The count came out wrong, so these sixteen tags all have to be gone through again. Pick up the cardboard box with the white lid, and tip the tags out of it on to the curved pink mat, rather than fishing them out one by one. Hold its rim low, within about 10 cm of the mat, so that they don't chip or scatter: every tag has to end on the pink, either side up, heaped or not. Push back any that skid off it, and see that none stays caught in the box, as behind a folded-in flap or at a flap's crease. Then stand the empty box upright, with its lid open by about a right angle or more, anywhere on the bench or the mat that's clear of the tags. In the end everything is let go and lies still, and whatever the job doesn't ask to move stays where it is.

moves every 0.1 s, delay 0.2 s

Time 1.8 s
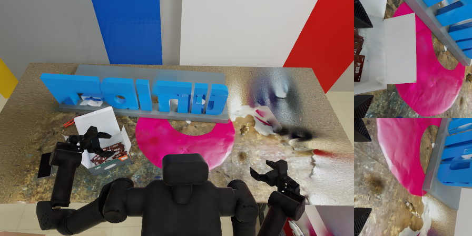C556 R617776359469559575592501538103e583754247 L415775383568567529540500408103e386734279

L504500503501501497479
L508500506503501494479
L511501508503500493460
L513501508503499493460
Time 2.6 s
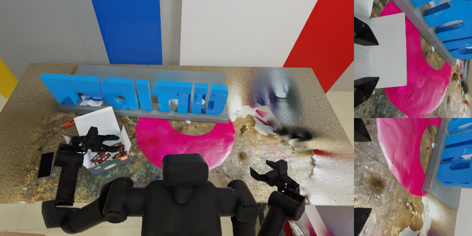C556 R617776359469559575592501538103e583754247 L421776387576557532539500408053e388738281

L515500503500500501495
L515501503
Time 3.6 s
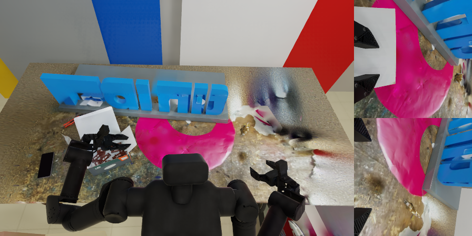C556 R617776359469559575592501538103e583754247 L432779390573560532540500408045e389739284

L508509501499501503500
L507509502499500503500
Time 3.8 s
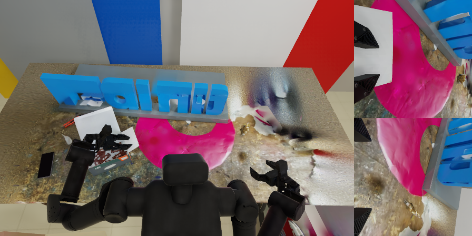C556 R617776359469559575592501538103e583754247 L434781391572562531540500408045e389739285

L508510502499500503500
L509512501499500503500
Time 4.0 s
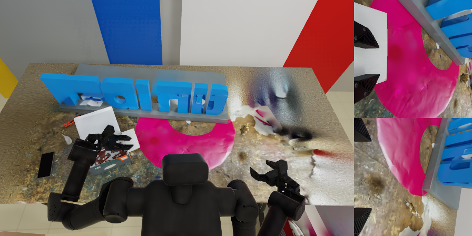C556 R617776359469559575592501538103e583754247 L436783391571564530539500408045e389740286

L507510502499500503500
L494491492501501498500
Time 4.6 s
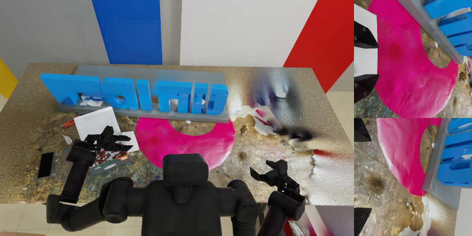C556 R617776359469559575592501538103e583754247 L434779388573562531538501408045e388739282

L493497495
L500501498
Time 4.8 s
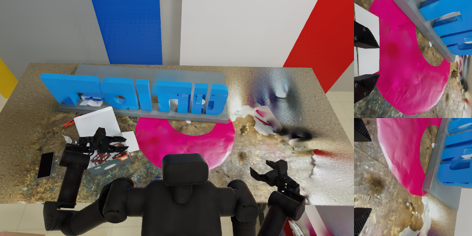C556 R617776359469559575592501538103e583754247 L429774384575558532539501408045e389739278

hold
hold
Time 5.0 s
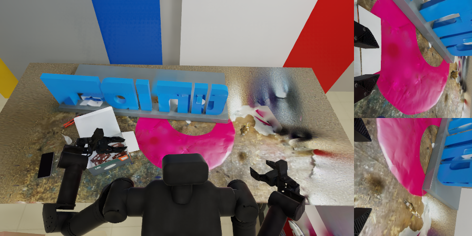C556 R617776359469559575592501538103e583754247 L429773384575558532539501408045e389739277

L491502489500500498500e502501491
L468505466501500495500e507501472
L446511445500499495500e511498457
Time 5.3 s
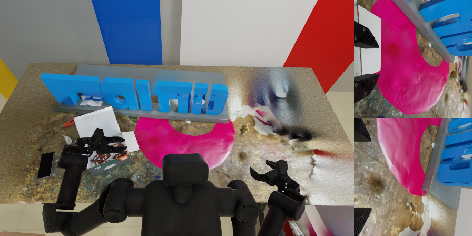C556 R617776359469559575592501538103e583754247 L428773383575557532539501408045e389739276

L448514448499497498500e510496461
L473509472499497499500e505496479
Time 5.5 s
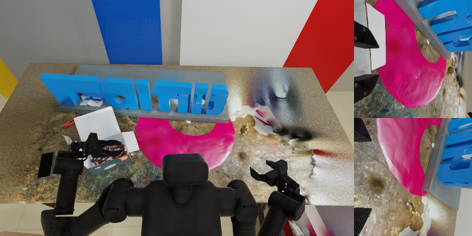C556 R617776359469559575592501538103e583754247 L422773375578554532537501407045e391739270

L493504491
hold
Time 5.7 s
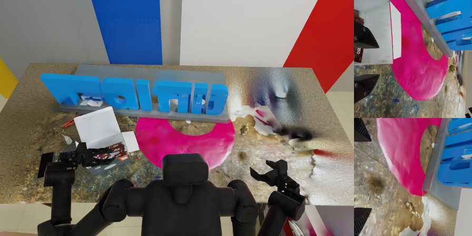C556 R617776359469559575592501538103e583754247 L413776366578553533539501408045e393738264

hold
hold
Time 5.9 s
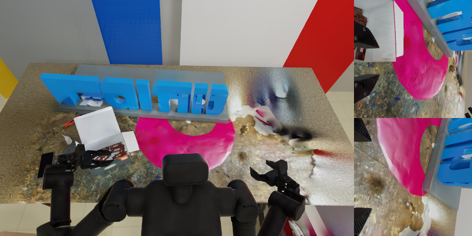C556 R617776359469559575592501538103e583754247 L412776364578553533539500408045e393738263

hold
L497505499
L495509498
L494512497
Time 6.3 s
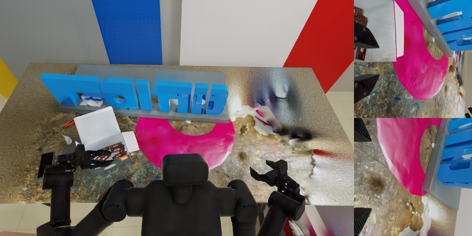C556 R617776359469559575592501538103e583754247 L412776364578553534539500408045e393738263

L494513497
L494513497e497497501
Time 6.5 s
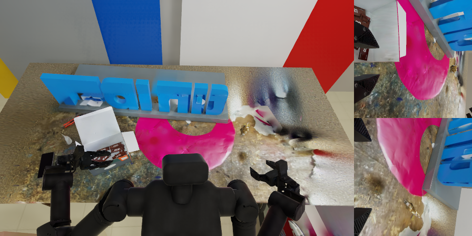C556 R617776359469559575592501538103e583754247 L410778364578553534540500408045e393738263

L495512497499500500500e496495500
L495513496498500501494
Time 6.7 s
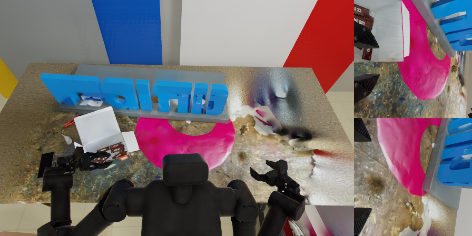C556 R617776359469559575592501538103e583754247 L409781363578552534540501408045e393738263

L495513497499500501494
L494515497499500500495
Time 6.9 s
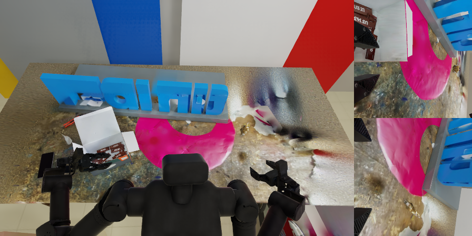C556 R617776359469559575592501538103e583754247 L408783362578553534540500408045e392737263

L496515496
L498516495499500500489
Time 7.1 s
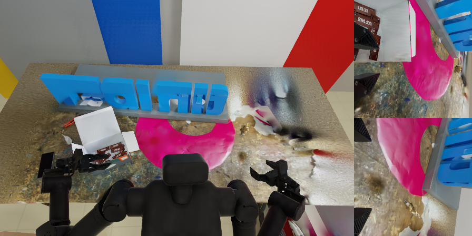C556 R617776359469559575592501538103e583754247 L406785362577553534540501408041e392738264

L496513497500500500490e498498502
L496512497500500500492e496497503
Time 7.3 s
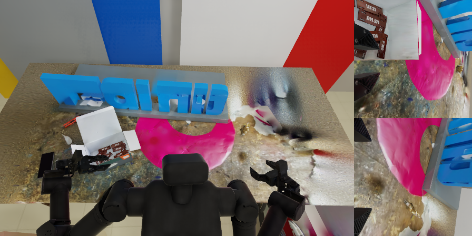C556 R617776359469559575592501538103e583754247 L405788361578553534540500408039e393738264

L498508498499500500467
L500503499499500500469
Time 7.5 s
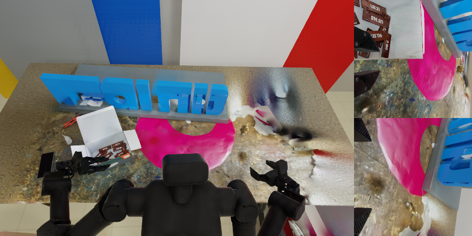C556 R617776359469559575592501538103e583754247 L404790361578553534540501408032e392738265

L500501500499500500478
hold
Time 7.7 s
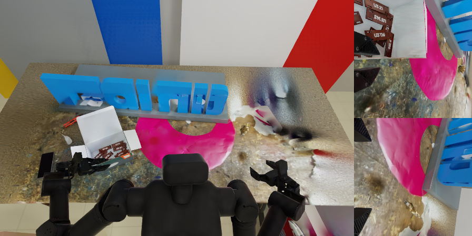C556 R617776359469559575592501538103e583754247 L404791360577553534540500408013e392738265

hold
hold
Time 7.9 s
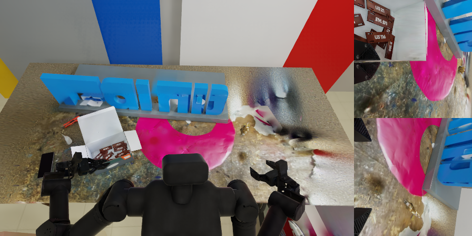C556 R617776359469559575592501538103e583754247 L404791361577553534541500409002e392738265

hold
L504492499
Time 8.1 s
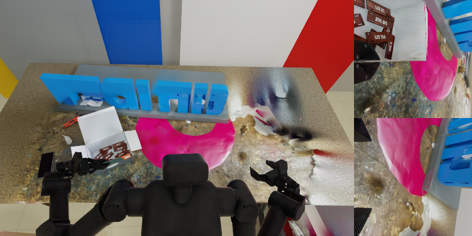C556 R617776359469559575592501538103e583754247 L404791361577553534540500409002e392737265

L508483499
L515478500
L520476501
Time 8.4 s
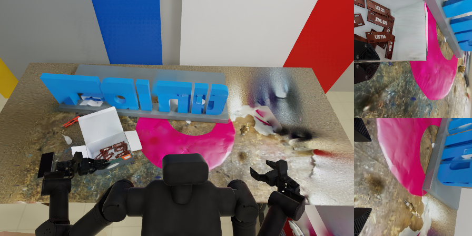C556 R617776359469559575592501538103e583754247 L405790360578554533540498408002e392737264

L525477500
L527477500
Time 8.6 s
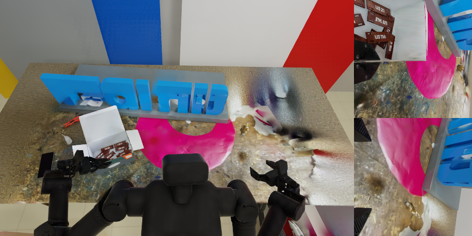C556 R617776359469559575592501538103e583754247 L409786360577554533540498408002e392735262

L527477500
L527477500
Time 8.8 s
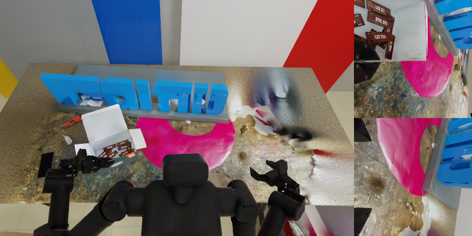C556 R617776359469559575592501538103e583754247 L414782360577554533540498408002e392734259

L516485501
L505493501
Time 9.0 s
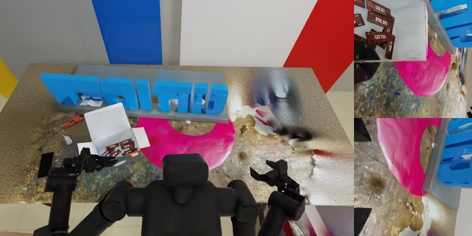C556 R617776359469559575592501538103e583754247 L419778360578554533540498408002e393733257

L498498502
L498497502
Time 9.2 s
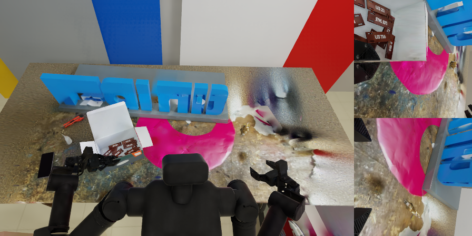C556 R617776359469559575592501538103e583754247 L422776360578554532539498408002e393733256

L499497502
L499497502
L500497502
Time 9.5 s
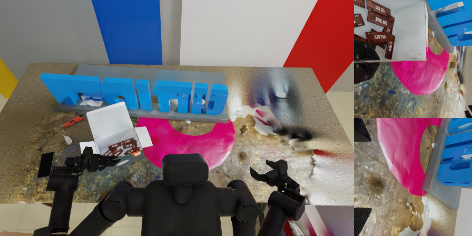C556 R617776359469559575592501538103e583754247 L422776360578554533540498408002e393733256

L500498501
hold
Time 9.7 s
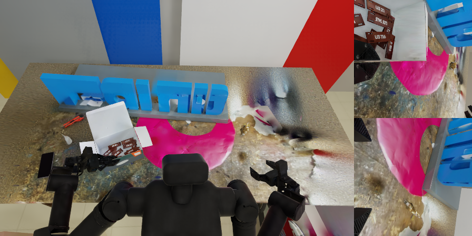C556 R617776359469559575592501538103e583754247 L422776360578554533540499408002e393733256

hold
hold
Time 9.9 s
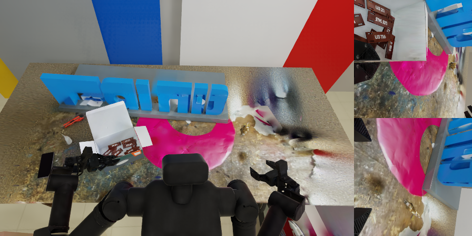C556 R617776359469559575592501538103e583754247 L422775360578554533540499408002e393733255

hold
L505496502503503502498
L510493504505506504498
L518488508507510508498
L524484511509513511498
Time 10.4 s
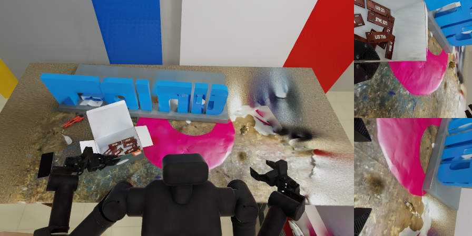C556 R617776359469559575592501538103e583754247 L423774360577554533538502407002e393732256

L528481511510514511498
L527482511510514511498
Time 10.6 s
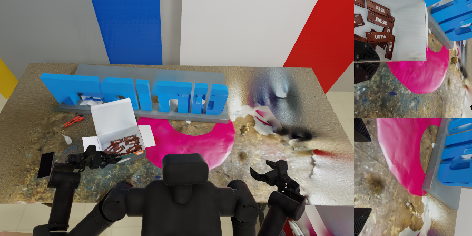C556 R617776359469559575592501538103e583754247 L427772362576558530531509405002e391732258

L527483511510514511498
L527482511511514511498
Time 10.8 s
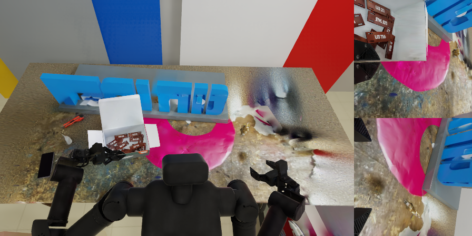C556 R617776359469559575592501538103e583754247 L432768365574562527521518404002e389730261

L526482511511514511498
L526482511510514512498
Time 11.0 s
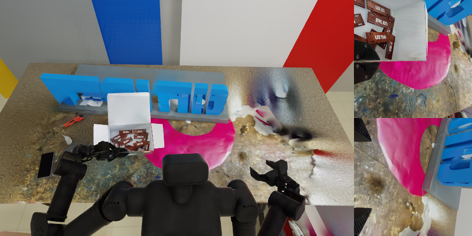C556 R617776359469559575592501538103e583754247 L437765367571565525510526404002e386728265

L520486510508512510498
L515491509506509507498
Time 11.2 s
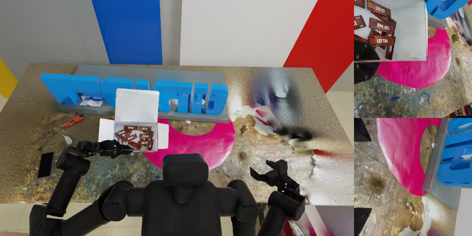C556 R617776359469559575592501538103e583754247 L442761369568569523498533406002e383726270

L511495508505507506498
L511494508505507506498
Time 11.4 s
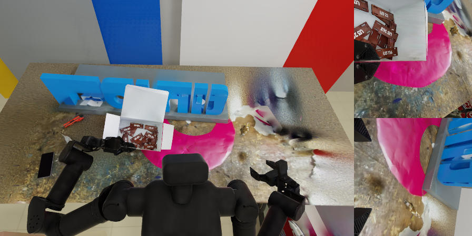C556 R617776359469559575592501538103e583754247 L446759371566572521489537408002e381723275

L507496505503504504498
L506498507504504504498
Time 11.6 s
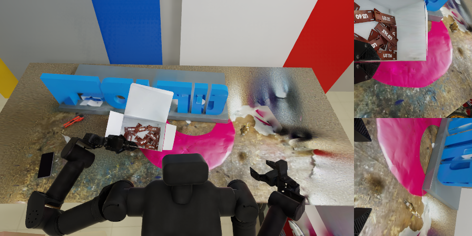C556 R617776359469559575592501538103e583754247 L448758372564574520483539410002e379720278

L508500510505506505498
L509499512505507506498
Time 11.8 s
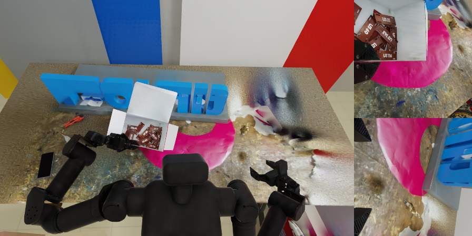C556 R617776359469559575592501538103e583754247 L450757373563575520479541411002e378718281

L507499512505506507498
L506500512505506507498
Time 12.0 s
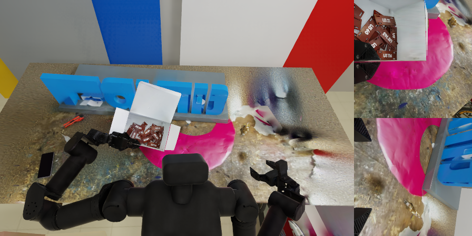C556 R617776359469559575592501538103e583754247 L452756375561576520474544414002e377715284

L507502513505507506498
L506503514505507506498
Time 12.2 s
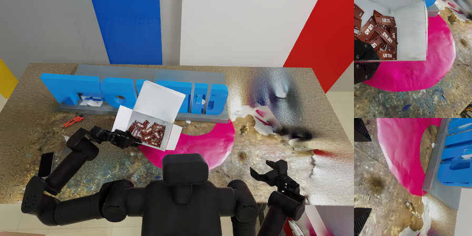C556 R617776359469559575592501538103e583754247 L453756378559578520468545417002e376711288

L505503514505507507498
L502502508503504505498
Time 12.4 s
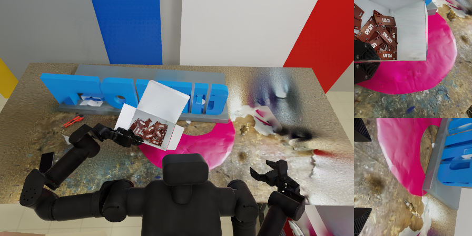C556 R617776359469559575592501538103e583754247 L455756380557580520463547420002e375706293

L502502508503504505498
L504502512504505505498
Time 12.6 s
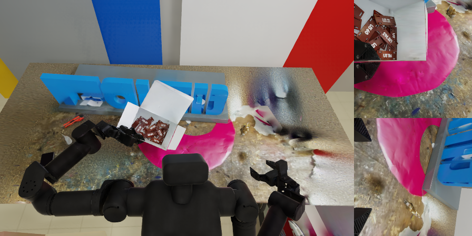C556 R617776359469559575592501538103e583754247 L456757382555581520457548423002e375700297

L505502514505506506498
L505505513504506507498
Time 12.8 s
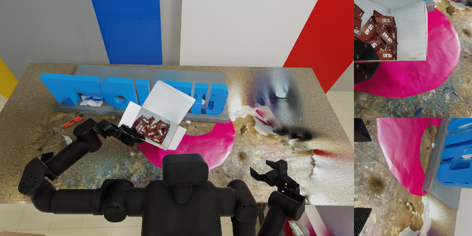C556 R617776359469559575592501538103e583754247 L457756384553582521454549426002e375697300

L503504508502504505498
L502503508503504505498
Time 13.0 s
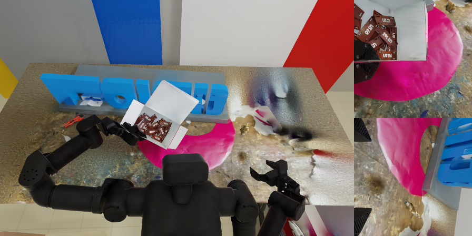C556 R617776359469559575592501538103e583754247 L459757387551583521449549430002e376691304

L504502512505505505498
L506502514506506506498
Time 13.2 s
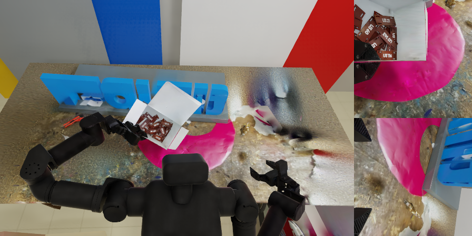C556 R617776359469559575592501538103e583754247 L460757388549585521445549432002e377687308

L506503514505507507498
L503502509503504504498
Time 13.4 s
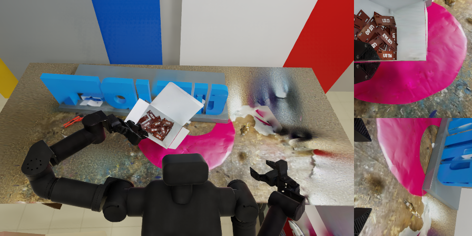C556 R617776359469559575592501538103e583754247 L461757390547585522441549436002e379684311

L503501510503504504498
L505502512505505505498
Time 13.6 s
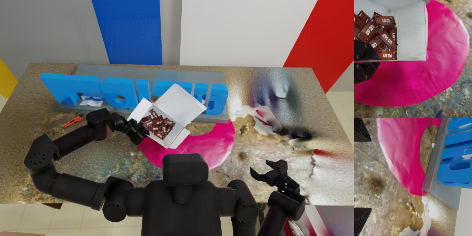C556 R617776359469559575592501538103e583754247 L462758392545586522436549440002e381681314

L507501515506506506498
L507502514505506506498
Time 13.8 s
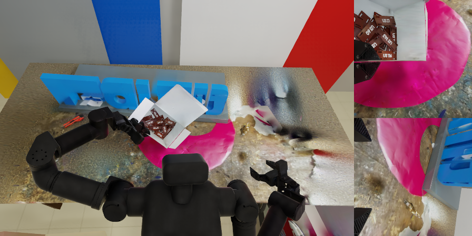C556 R617776359469559575592501538103e583754247 L463758394544587523433548443002e382679317

L507502514506506506498
L507502514507507507498
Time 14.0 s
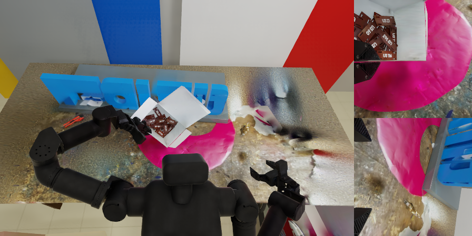C556 R617776359469559575592501538103e583754247 L465758396541588524429548448002e384676320

L508502514507507507498
L507501512506505505498
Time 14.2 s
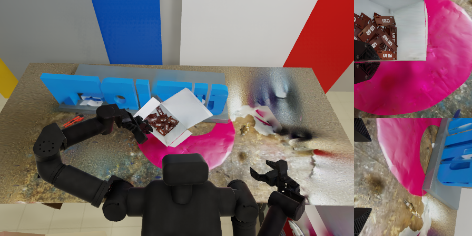C556 R617776359469559575592501538103e583754247 L466759399539588526425547454002e387674323

L507502511507505505498
L508502512509506505498
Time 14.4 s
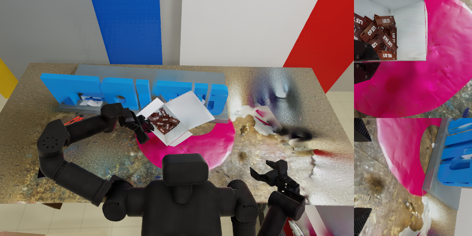C556 R617776359469559575592501538103e583754247 L468759401536589528420545460002e389672326

L511502510509507505498
L511503509510506506498
